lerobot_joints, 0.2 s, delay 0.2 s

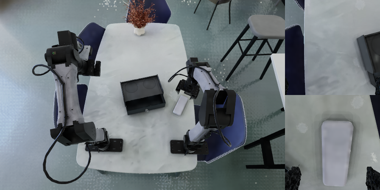R joints 1 91 67 -65 -2 27, 277 -218 88, 2 4 -100, -44 -90 -4, 72. L joints 12 76 99 -85 6 11, 271 275 306, 48 0 -88, -1 -100 -1, 94. Camera -180 6 871, 50 3 -87, 3 -100 -1
{"right_j1.pos": 1.1, "right_j2.pos": 91.1, "right_j3.pos": 67.0, "right_j4.pos": -64.7, "right_j5.pos": -2.1, "right_j6.pos": 26.7, "right_grip.pos": 77, "left_j1.pos": 12.1, "left_j2.pos": 76.2, "left_j3.pos": 99.4, "left_j4.pos": -84.8, "left_j5.pos": 5.9, "left_j6.pos": 11.4, "left_grip.pos": 100}

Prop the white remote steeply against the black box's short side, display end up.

{"right_j1.pos": 1.8, "right_j2.pos": 92.1, "right_j3.pos": 65.7, "right_j4.pos": -64.1, "right_j5.pos": -0.4, "right_j6.pos": 28.2, "right_grip.pos": 76, "left_j1.pos": 12.1, "left_j2.pos": 76.2, "left_j3.pos": 99.4, "left_j4.pos": -84.8, "left_j5.pos": 5.9, "left_j6.pos": 11.4, "left_grip.pos": 100}
